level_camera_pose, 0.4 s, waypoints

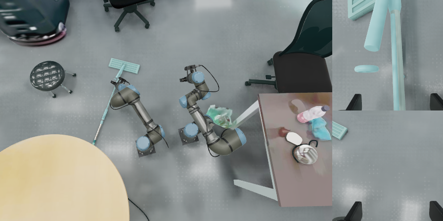R 175 1348 734, -11 88 47, 97 -1 24, 87. L -564 1905 966, -42 73 53, 77 60 -21, 88. Camera 1960, 0 95 32, 100 0 0
R544837434489588547597499524087 L359976491458573553577560479088

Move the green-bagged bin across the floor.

L361969489458573553577560479087
